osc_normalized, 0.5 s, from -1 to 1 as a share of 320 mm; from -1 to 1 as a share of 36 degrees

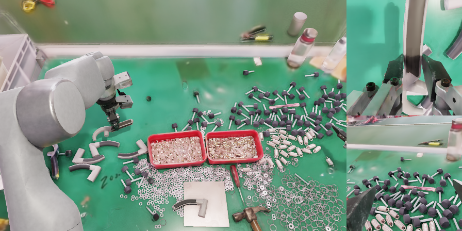R 542 -451 217, 88 38 -28, 39 -92 0, 88. L 578 309 89, -2 0 -100, -89 -46 1, 21. Camera 103 80 904, 55 2 -84, 3 -100 0

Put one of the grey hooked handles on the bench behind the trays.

[0.000, 0.000, 0.000, 0.000, 0.000, 0.000, -1.00, 0.178, 0.015, -0.196, 0.007, -0.005, -0.256, 1.00]
